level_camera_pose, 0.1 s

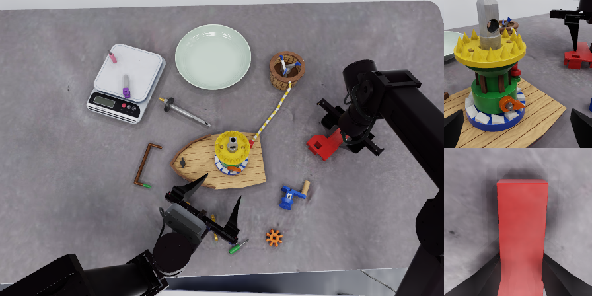R 278 722 264, -3 100 -2, 67 0 -74, 32. L -2 666 130, 55 20 81, 83 0 -56, 84. Camera 748, 0 95 32, 100 0 0
R569681316497600498567500426032 L500666283555520581583500444084

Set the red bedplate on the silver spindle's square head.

R569675316497600499570502428000 L500661282555517582583484447044
